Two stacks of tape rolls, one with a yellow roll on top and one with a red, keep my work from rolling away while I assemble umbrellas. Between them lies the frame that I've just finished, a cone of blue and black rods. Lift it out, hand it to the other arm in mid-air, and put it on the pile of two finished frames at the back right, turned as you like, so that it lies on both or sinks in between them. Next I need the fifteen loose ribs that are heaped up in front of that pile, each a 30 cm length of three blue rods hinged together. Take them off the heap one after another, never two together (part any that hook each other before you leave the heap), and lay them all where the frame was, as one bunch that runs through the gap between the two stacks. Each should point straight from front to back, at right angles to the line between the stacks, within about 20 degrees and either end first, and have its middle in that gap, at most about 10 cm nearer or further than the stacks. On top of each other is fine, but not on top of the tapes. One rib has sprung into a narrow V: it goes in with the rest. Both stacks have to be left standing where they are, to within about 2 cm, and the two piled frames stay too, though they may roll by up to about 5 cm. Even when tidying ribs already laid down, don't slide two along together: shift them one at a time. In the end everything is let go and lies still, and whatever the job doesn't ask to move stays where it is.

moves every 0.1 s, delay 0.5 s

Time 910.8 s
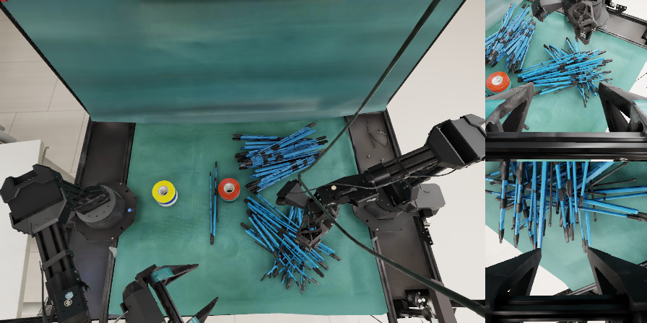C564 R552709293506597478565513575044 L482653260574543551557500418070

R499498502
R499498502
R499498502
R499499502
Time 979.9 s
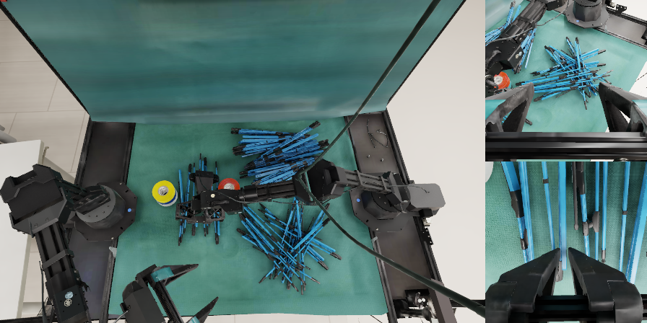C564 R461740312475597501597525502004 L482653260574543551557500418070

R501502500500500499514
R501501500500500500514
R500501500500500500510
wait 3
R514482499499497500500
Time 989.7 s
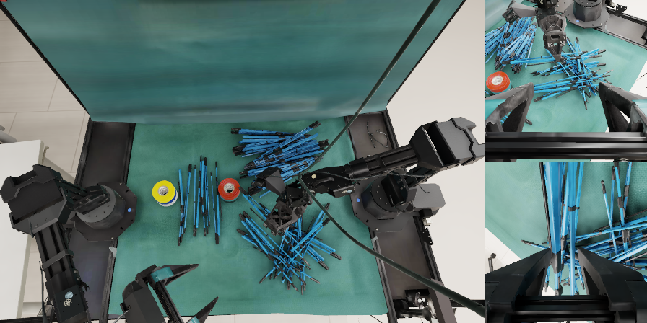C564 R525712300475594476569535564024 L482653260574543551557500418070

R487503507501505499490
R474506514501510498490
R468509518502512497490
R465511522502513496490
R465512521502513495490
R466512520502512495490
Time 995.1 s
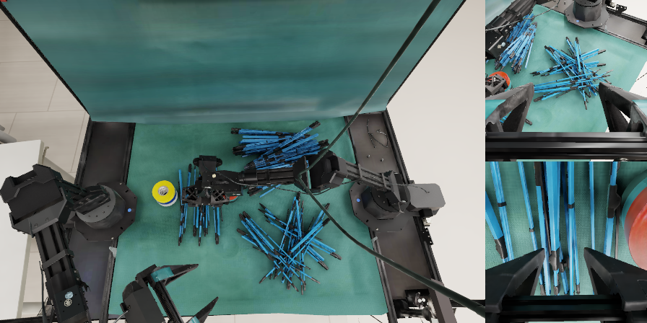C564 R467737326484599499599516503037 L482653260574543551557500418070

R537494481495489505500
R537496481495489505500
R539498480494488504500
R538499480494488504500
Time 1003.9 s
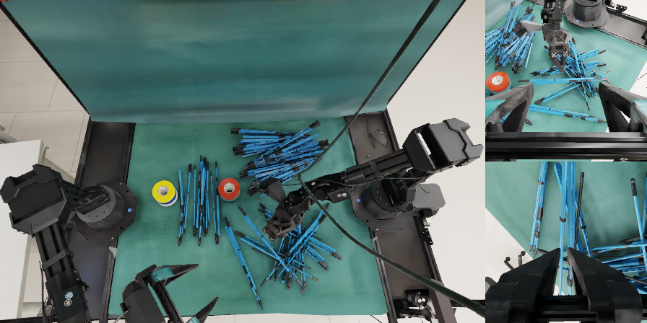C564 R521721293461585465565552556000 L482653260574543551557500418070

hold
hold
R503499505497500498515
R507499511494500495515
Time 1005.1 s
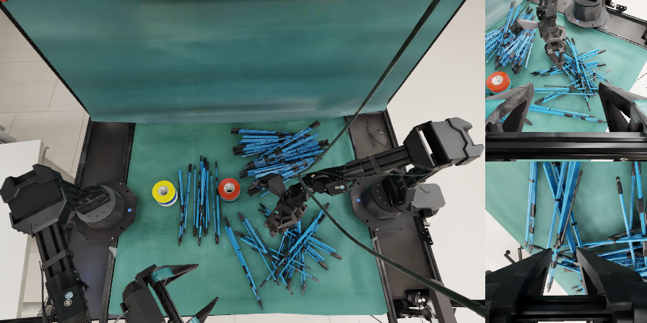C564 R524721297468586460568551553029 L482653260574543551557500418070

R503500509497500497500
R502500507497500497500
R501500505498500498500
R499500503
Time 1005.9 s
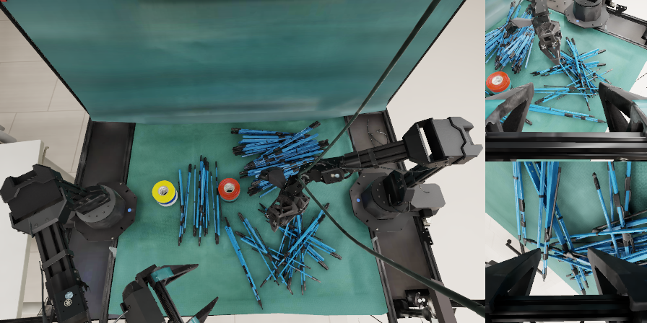C564 R528721301474585455572548549045 L482653260574543551557500418070

R498501501
R498500500
hold
hold
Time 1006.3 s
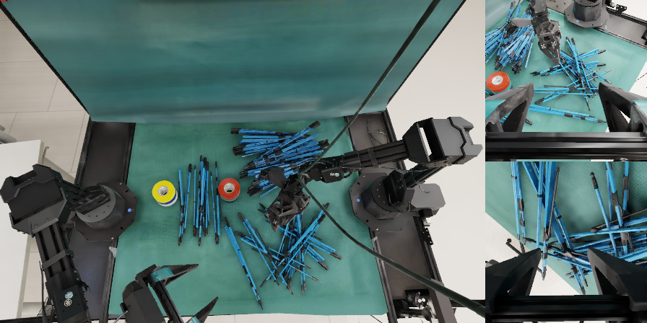C564 R528721302474585454572548549045 L482653260574543551557500418070

hold
hold
hold
hold
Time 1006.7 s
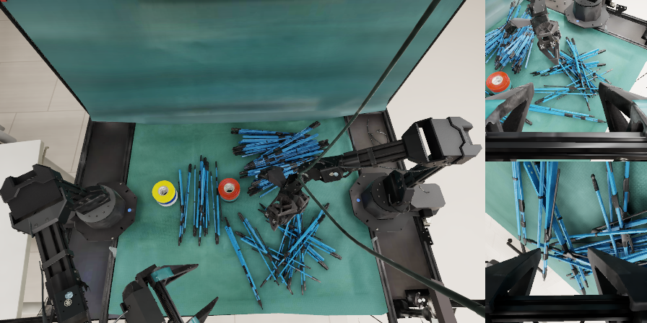C564 R527721302474585454572549549045 L482653260574543551557500418070

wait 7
R489503491504504498500
R478505481509507496500
R478505478509504497500
R477505476510503497495
R473507477511506495495
R478505481509505496500
R479505479509503496500
R478504481509505495500
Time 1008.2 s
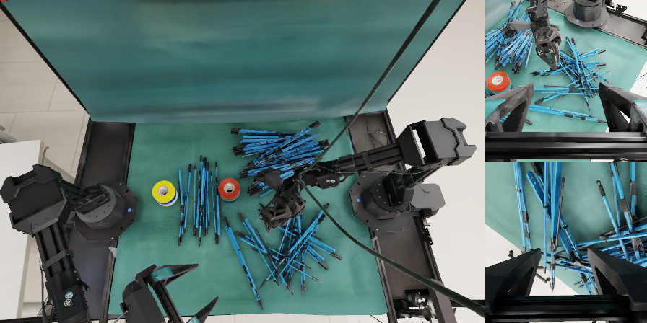C564 R522722297475589462578542547045 L482653260574543551557500418070

R480504481509505495500
R487502486507502497500
R490500489505501498494
R489500491505502498494
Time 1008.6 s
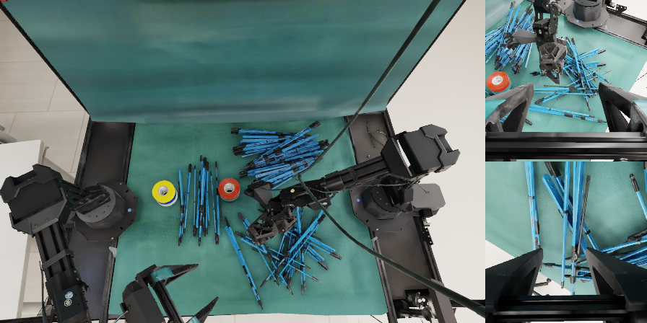C564 R514725291478594474584532544040 L482653260574543551557500418070

R490500490504503498500
R492500490504502499500
R493499491503501499500
R493498493503501499500
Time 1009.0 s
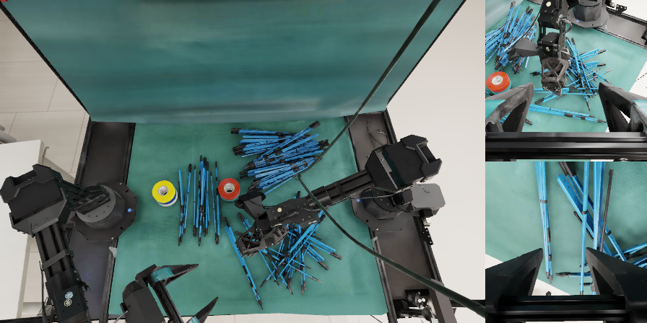C564 R508726286482597483588524542038 L482653260574543551557500418070

R494498493503501499500
R495498492503501499500
R496498493
R497497495
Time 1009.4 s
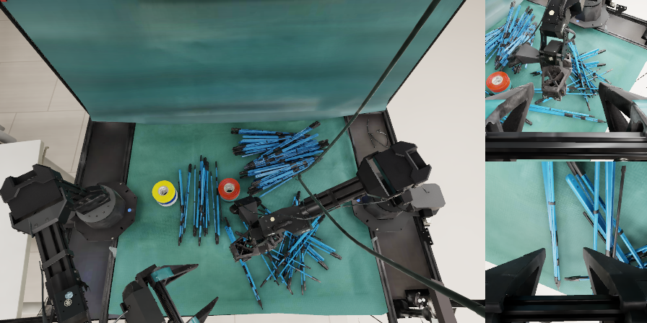C564 R505728283484598488590519539035 L482653260574543551557500418070

R499497497
R499496497
R500496498
R500496498
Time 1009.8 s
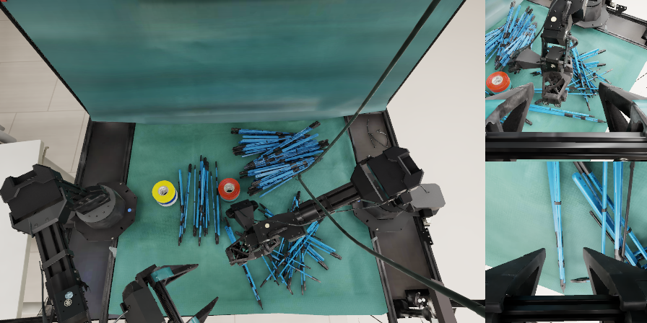C564 R503728281486599491591516538035 L482653260574543551557500418070

R500497498
R500497497
R500497498
R500497499
R499497500
R499497501
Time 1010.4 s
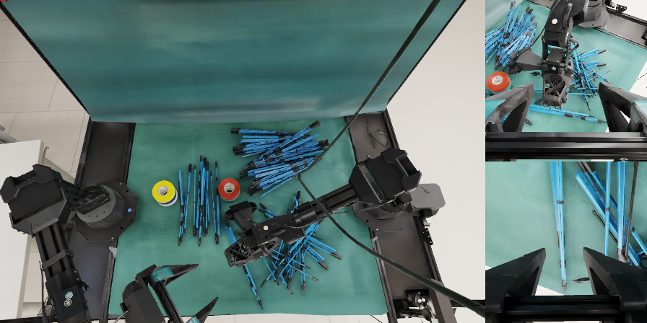C564 R503728281486599491591516539035 L482653260574543551557500418070

R499497501
R500497500
R500498500
R500498501
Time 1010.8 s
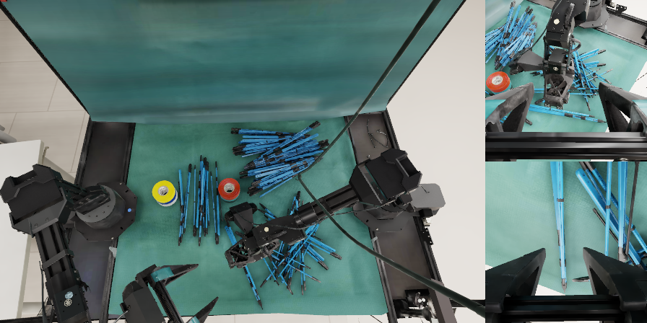C564 R503728280486599491591516539035 L482653260574543551557500418070

R500498500
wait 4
R497515497
R494526495
R493534495
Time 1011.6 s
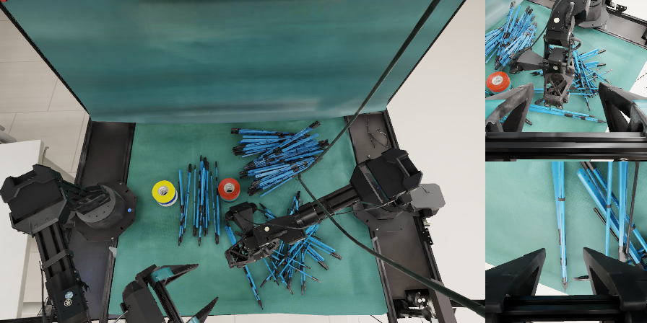C564 R503727280486599491591517539035 L482653260574543551557500418070

R497528496
R498524496
R499524497
R499524496
R500522497
R501519497
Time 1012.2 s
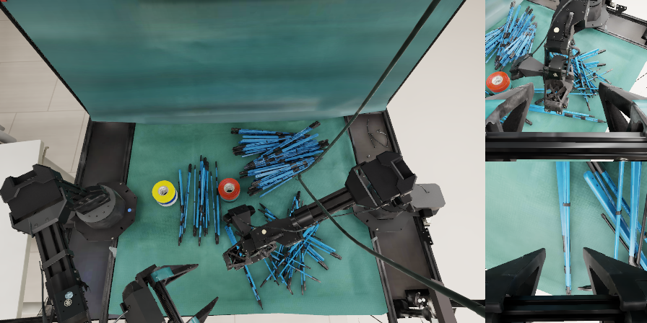C564 R501734279484598491590518539035 L482653260574543551557500418070

R501518498
R501518498
R501518498
R501517498
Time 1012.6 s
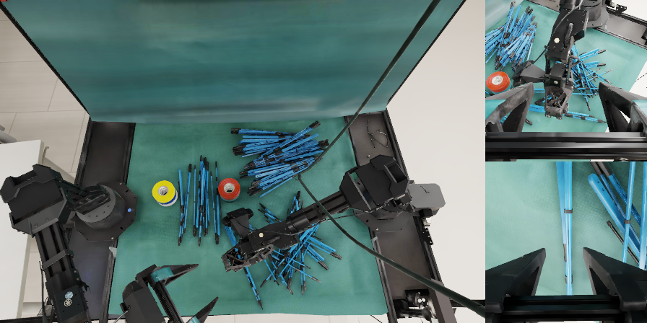C564 R500738279484598491590518539035 L482653260574543551557500418070

R502514498
R502511498
R502510499
R502509499
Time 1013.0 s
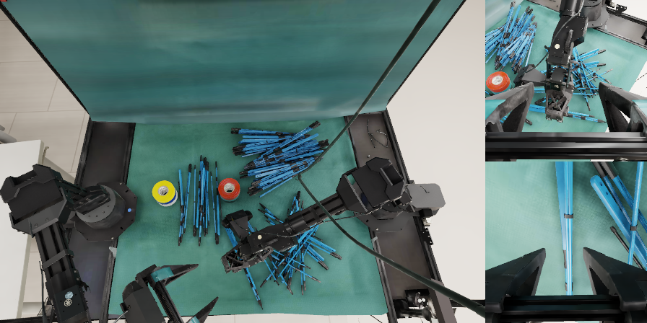C564 R499742278484598491590518539035 L482653260574543551557500418070

R503509499
R503509498
R502506499
R501504500
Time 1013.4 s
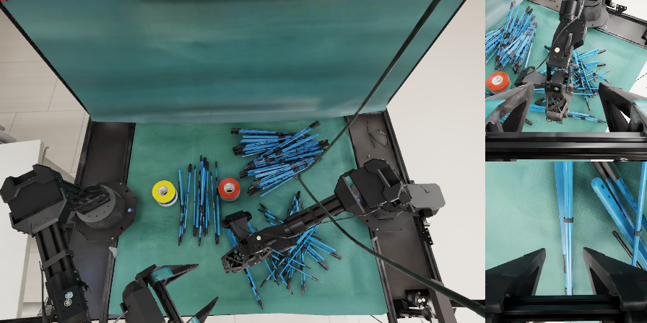C564 R499743278484598491590518539035 L482653260574543551557500418070

hold
hold
hold
R500500500500501500465
R501500500500500500465
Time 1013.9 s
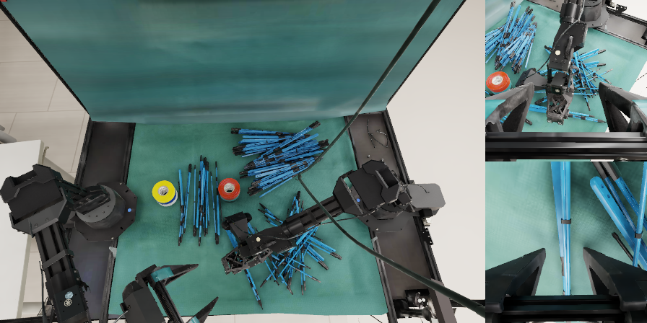C564 R500745278485599491591517539035 L482653260574543551557500418070

R500500501500500500480
R500500500500500501491
R501500500500500500491
R501500501500500500491
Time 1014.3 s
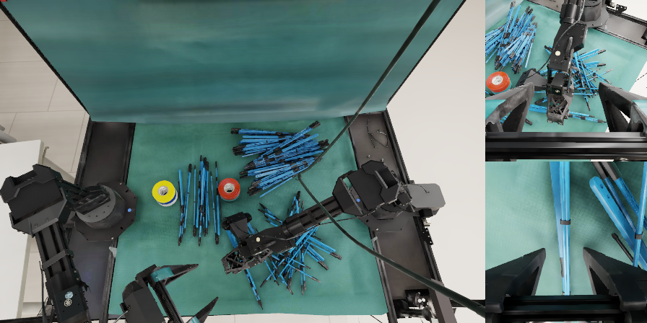C564 R500745278486599491591517538020 L482653260574543551557500418070

R501489501
R502478501
R500459500500500502492
R497444499501500504492
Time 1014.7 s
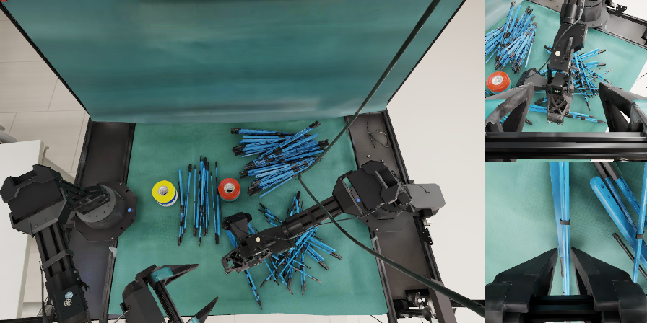C564 R499745278485598491591518538009 L482653260574543551557500418070

R495455499500500504492
R497474498
R497488499
R497490499
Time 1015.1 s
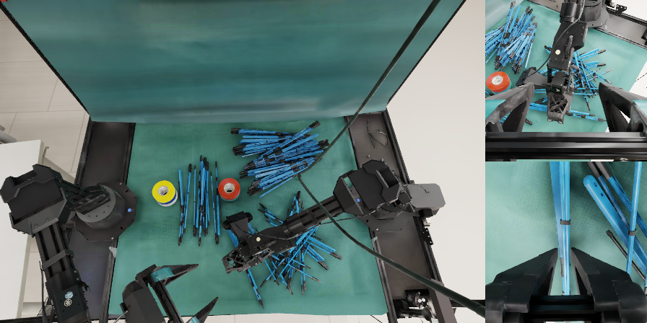C564 R501742278487599492591515539009 L482653260574543551557500418070

R497490499
R497490499
R498492499
R498495500
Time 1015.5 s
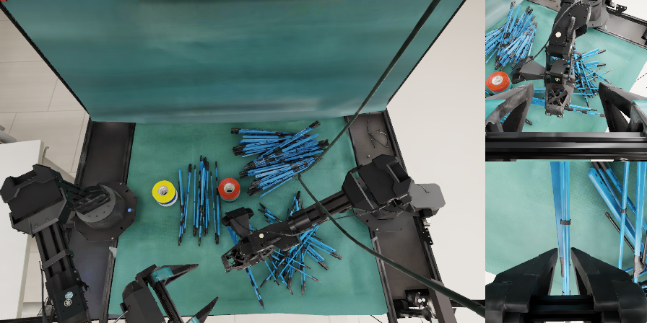C564 R500733278486599492591516539009 L482653260574543551557500418070

R498497500
hold
hold
hold
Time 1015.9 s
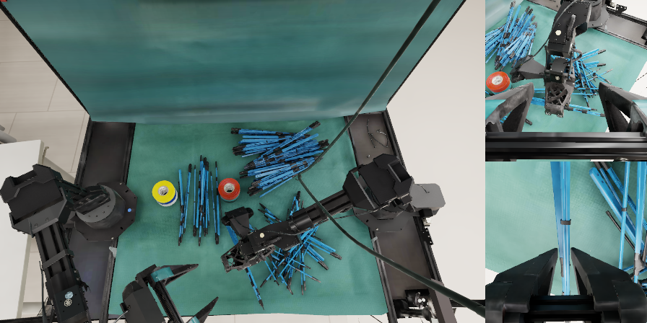C564 R500731278484598492591518539009 L482653260574543551557500418070

hold
R492500513500502501492
R484500525500504501492
R477499535500506502492
R475503541500508502492
R476507542500507501492
R478510539500506500492
R477509538500506501492
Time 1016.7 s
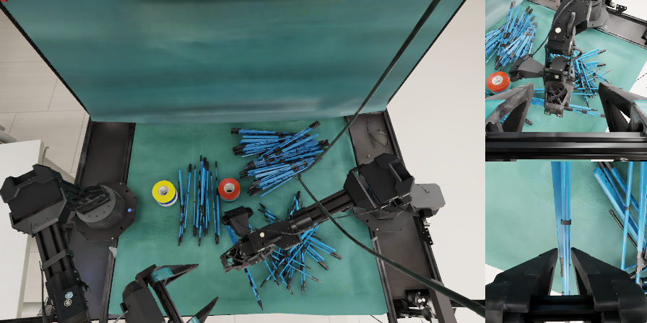C564 R498729279482598491590520538009 L482653260574543551557500418070

R477509538500507501492
R477509537499507501492
R477508538499507501492
R478508539499506500492
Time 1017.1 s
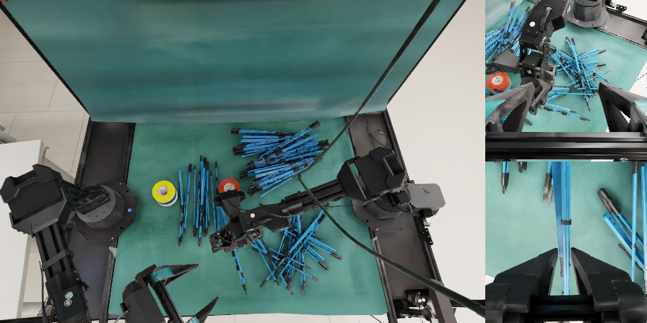C564 R488727292478597492592524530009 L482653260574543551557500418070

R478508538500506500492
R478509539500506501492
R478508538500506501492
R478508538500506501492
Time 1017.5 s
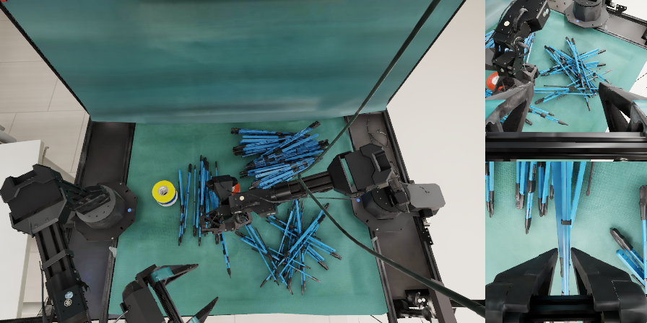C564 R479727304474596493594527522009 L482653260574543551557500418070

R478510539500507501492
R479511538500506501492
R481512535500506501492
R486511526500504500492
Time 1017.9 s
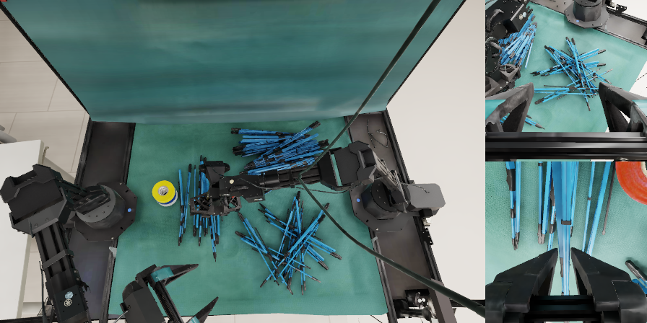C564 R470727316471595495594530515009 L482653260574543551557500418070

R491516518
R495521512499502499492
R496524509
R496520509
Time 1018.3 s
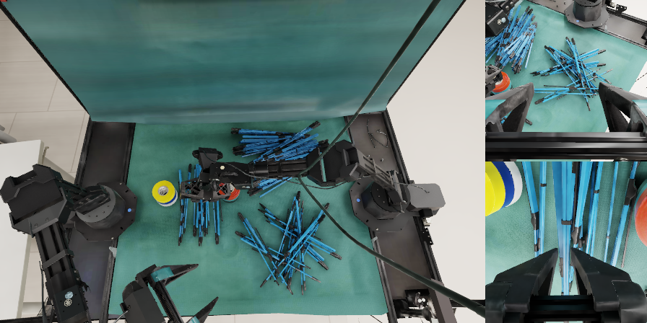C564 R462728328468595497594533508009 L482653260574543551557500418070

R497518510500502500492
R498516509
R499516508
R500518508
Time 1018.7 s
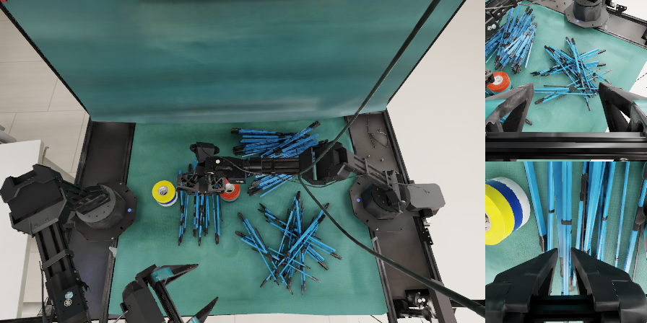C564 R459732332467595498594533506009 L482653260574543551557500418070

R500519508
R500516507
R500511507
R500508505
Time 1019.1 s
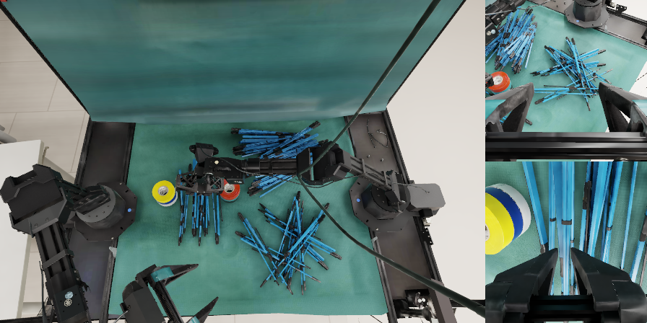C564 R458734333466594498594534505009 L482653260574543551557500418070

R501507505
R501508504
R501508504
R501507504
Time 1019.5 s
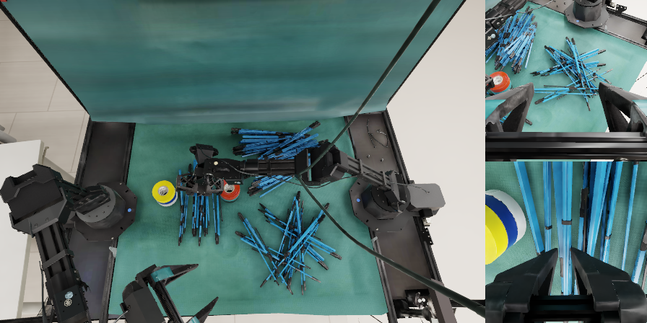C564 R458738334467594498594533504009 L482653260574543551557500418070

R501504503
R500501501
R500500500
hold
hold
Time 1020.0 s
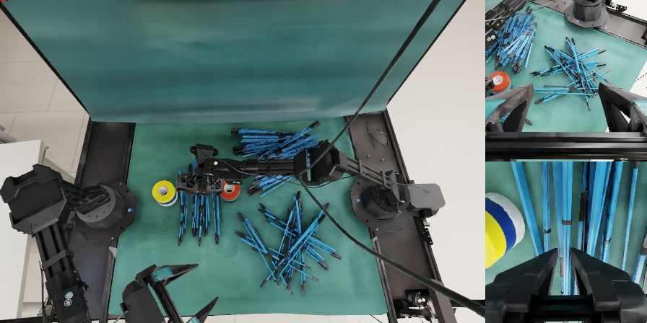C564 R458739335467594498594533504009 L482653260574543551557500418070

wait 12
R500500499500500500514
R500499499500500500514
R500499500500500500511
hold
hold
hold
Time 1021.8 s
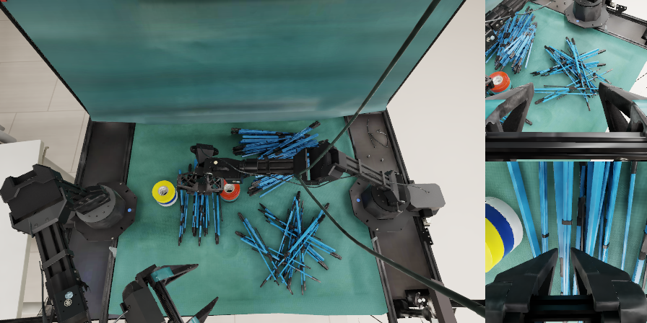C564 R458739336467594498594533504011 L482653260574543551557500418070

hold
R509479496500500500509
R519459492500499499509
R526455483499497499521
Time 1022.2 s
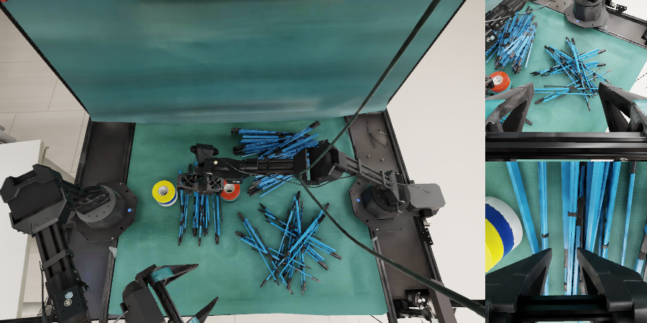C564 R458740336467595498594533504022 L482653260574543551557500418070

R527462473499496498517
R523478471499495498509
R524486466498494497500
R527489465498494496500
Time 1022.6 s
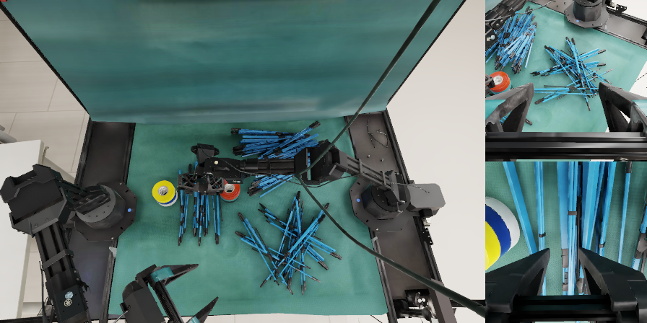C564 R461736335469595498595531504030 L482653260574543551557500418070

R529489464498494496500
R523490471499495497500
R523492470499494497500
R527493469499494496500
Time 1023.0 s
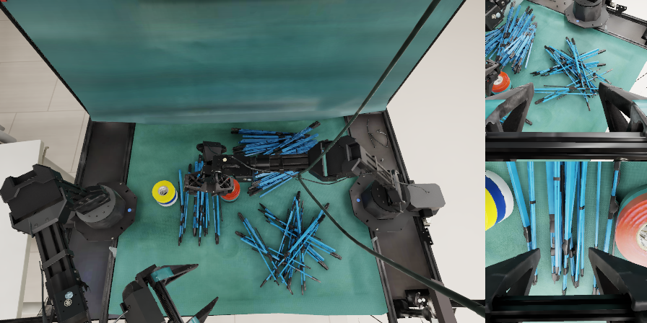C564 R469728328472596495596528508046 L482653260574543551557500418070

R530493466499494496500
R524494472499495497500
R524494471499495497500
R527495469499495496500
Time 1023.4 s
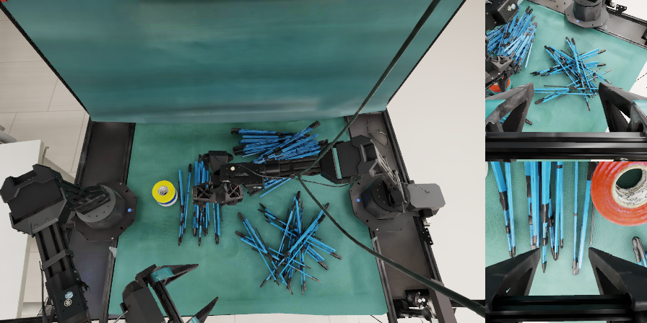C564 R477725319477597493596524513046 L482653260574543551557500418070

R531494466498494495500
R525496471499495496500
R525496471499495496500
R528496470499495496500
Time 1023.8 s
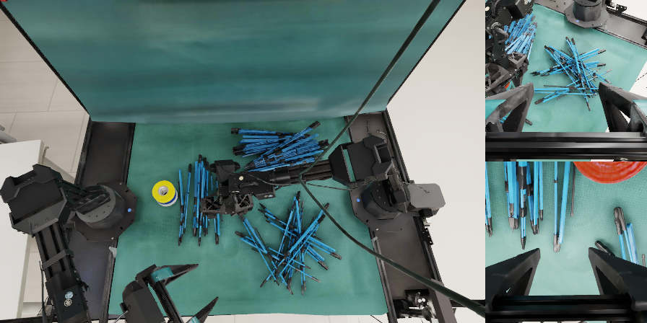C564 R485724310481598490596520519046 L482653260574543551557500418070

R531495467499495495500
R525496472499496496500
R526497472499496495500
R529497471499495495500
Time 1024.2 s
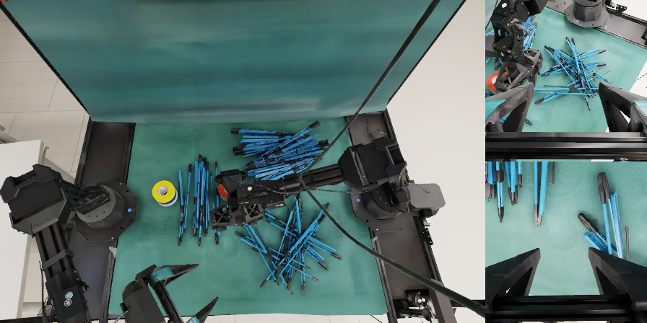C564 R494722301486598488595516525046 L482653260574543551557500418070

R533497467500494494500
R526498473500495496500
R527499473500496495500
R529498472500496495500
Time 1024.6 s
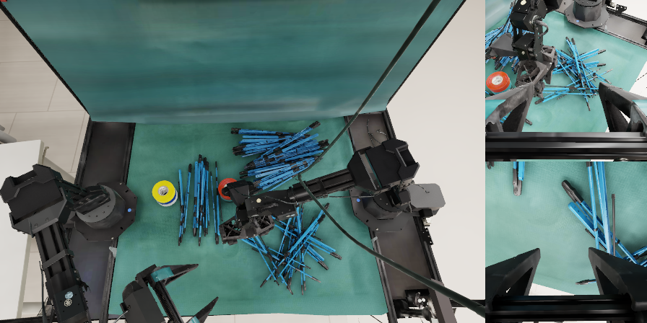C564 R502721292491599487594512530046 L482653260574543551557500418070

R532498469500495494500
R527498473499495496500
R524499478500496496500
R522500482500497496500
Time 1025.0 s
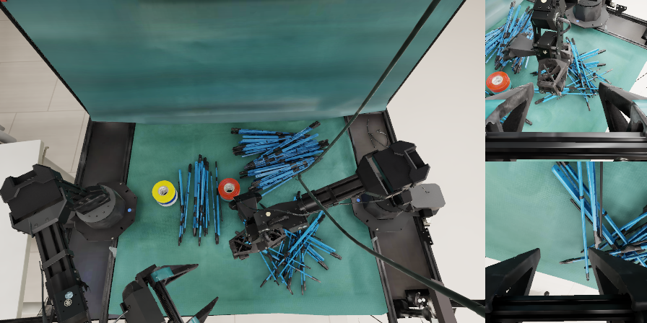C564 R510720283496599486593508536046 L482653260574543551557500418070

R521500483500497496500
R518500485500498496500
R516500488501498497500
R514500490501499497500
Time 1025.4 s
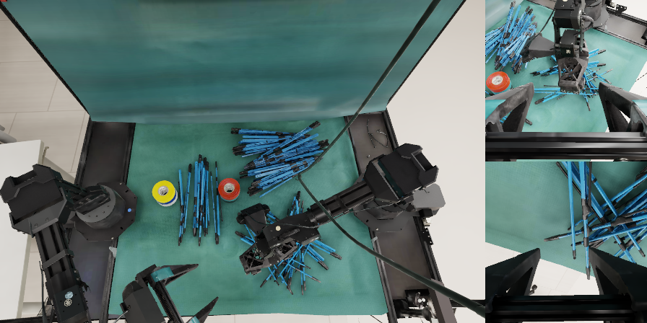C564 R518719274501599486591505542046 L482653260574543551557500418070

R512500491
R511500492500499498500
R511500492
R512500492500499498500
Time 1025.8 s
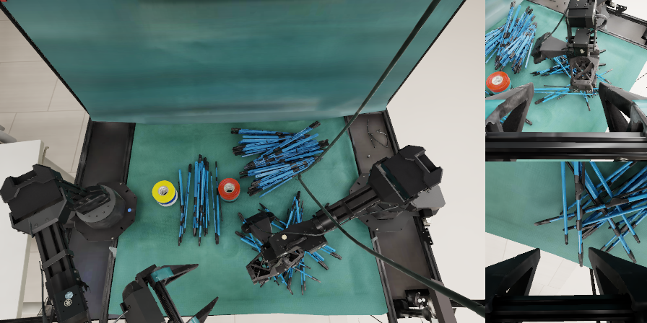C564 R523718269505599486589502545046 L482653260574543551557500418070

R511500493
R509501495
R507501498
R507501499
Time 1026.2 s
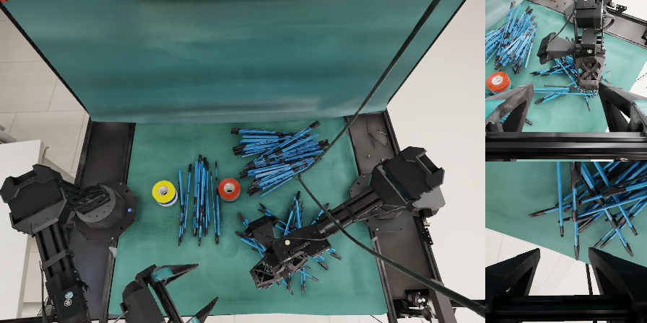C564 R525718267506599486589501546046 L482653260574543551557500418070

R506501499
R506501499
R505502499
R504501499
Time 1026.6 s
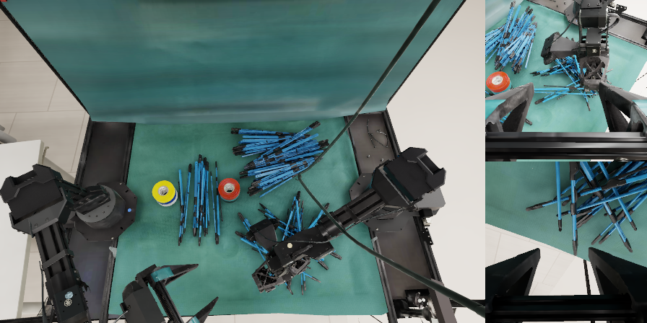C564 R526717266507599486588501547046 L482653260574543551557500418070

R502500500
hold
hold
hold
R501514498499500500500
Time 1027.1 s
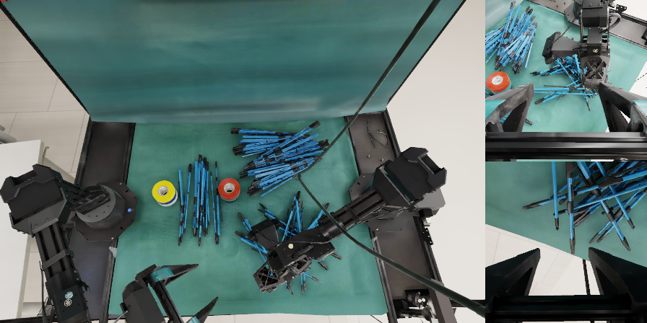C564 R527718265508599486589500546046 L482653260574543551557500418070

R502526495
R502531494498499499500
R502524495
R502523497
R502522497
R502522497
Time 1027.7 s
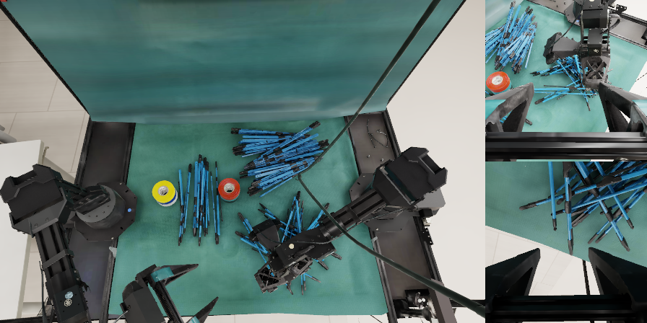C564 R528720265507599485589501546046 L482653260574543551557500418070

R502520498
R502518498
R501516498
R502516499
